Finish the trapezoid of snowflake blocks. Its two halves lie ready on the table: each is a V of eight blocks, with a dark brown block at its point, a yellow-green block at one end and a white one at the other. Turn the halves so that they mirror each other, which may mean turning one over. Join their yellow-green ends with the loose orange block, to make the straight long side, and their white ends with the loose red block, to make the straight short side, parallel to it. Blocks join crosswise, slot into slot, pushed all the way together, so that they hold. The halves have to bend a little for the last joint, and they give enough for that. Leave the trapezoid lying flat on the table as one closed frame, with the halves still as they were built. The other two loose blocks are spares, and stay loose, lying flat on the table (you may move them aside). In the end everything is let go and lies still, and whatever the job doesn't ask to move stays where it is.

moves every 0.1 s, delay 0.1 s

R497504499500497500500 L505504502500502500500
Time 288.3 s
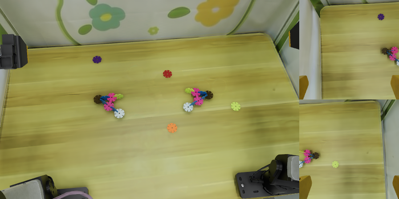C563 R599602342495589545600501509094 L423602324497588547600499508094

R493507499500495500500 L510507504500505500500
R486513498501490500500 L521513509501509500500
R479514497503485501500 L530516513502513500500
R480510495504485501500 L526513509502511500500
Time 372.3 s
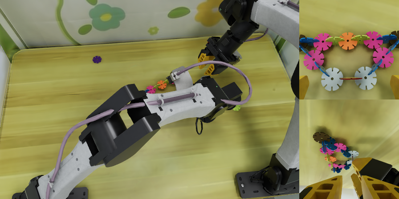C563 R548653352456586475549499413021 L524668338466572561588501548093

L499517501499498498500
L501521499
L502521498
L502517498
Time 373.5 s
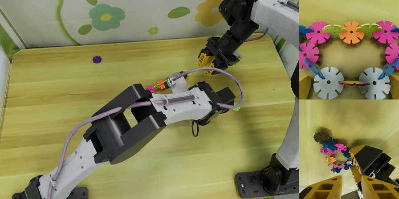C563 R548654352456586475549499413021 L523676338465573559587502550088

L503500500500500499493
L502499500500500499493
L502499500
L502499500
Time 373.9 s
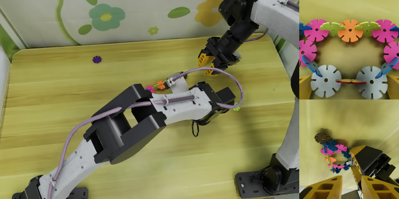C563 R548654352456586475549499413021 L523676338465573558587501550082

L501499501
L501498501
L501498500500501500495
L501498500500501500495
hold
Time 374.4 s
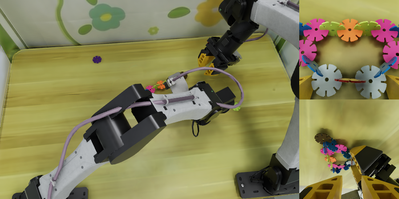C563 R548654352456586475549499413021 L523676338466573559587501550078

hold
hold
hold
hold
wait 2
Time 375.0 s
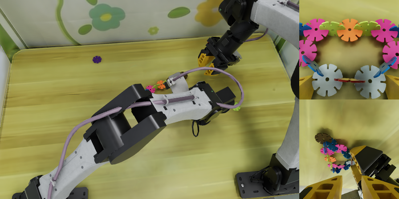C563 R548654352456586475549499413021 L523676338466573559587501549078

hold
hold
L500499500500500500492
L500499500500500500492
L500499500501500500495
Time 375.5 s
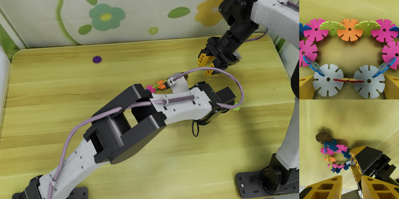C563 R548654352456586475549499413021 L523676338466573559587501549074

hold
hold
L499499500500499500506
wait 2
L500499500501499500521
L500499500501499500521
L500499501501499500512
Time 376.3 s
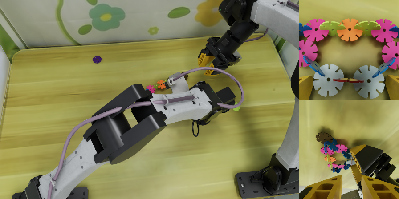C563 R548654352456586475549499413021 L523676338466573559587501549093

hold
hold
hold
L501495501
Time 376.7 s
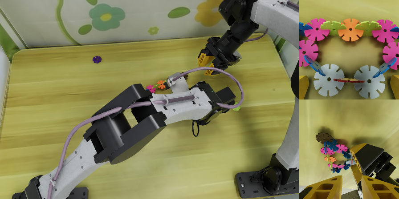C563 R548654352456586475549499413021 L523676338466573559587501550093

L501492501
L502484502
L502476502
L504467501
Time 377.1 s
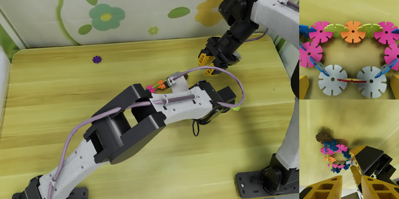C563 R548654352456586475549499413021 L522674338463573558586504550093

L504461500502501497500
L505461501503500495500
L506463501503500495500
L506473501503500495500
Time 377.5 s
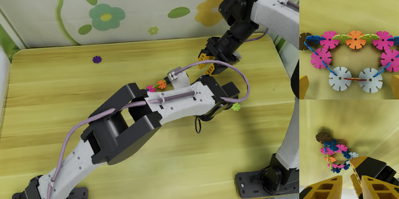C563 R548654352456586475549499413021 L522666338463573557586505550093

L505482501502501496500
L504486500502501497500
L504486500502501497500
L504486500502501497500
L504486500502501497500
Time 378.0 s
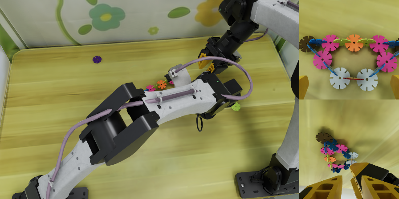C563 R548654352456586475549499413021 L522664338463573558586504550093

L504488500502501497500
L503492500
L502498499
hold
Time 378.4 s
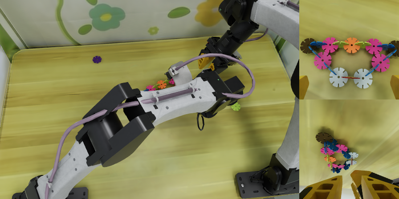C563 R548654352456586475549499413021 L523661338466573559587500550093

hold
hold
hold
hold
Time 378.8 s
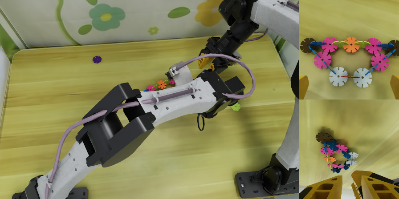C563 R548654352456586475549499413021 L523661338466573559587500550093

hold
hold
hold
hold
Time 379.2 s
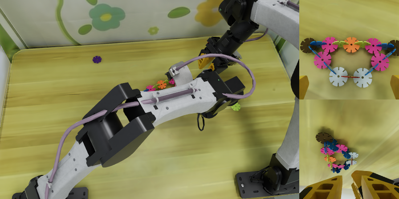C563 R548654352456586475549499413021 L523661338466573559587500550093

hold
hold
hold
hold
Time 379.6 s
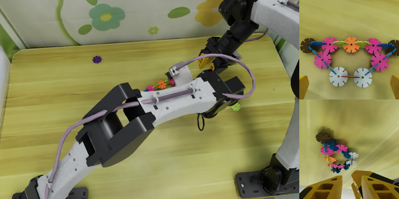C563 R548654352456586475549499413021 L523661338466573559587501550093

done
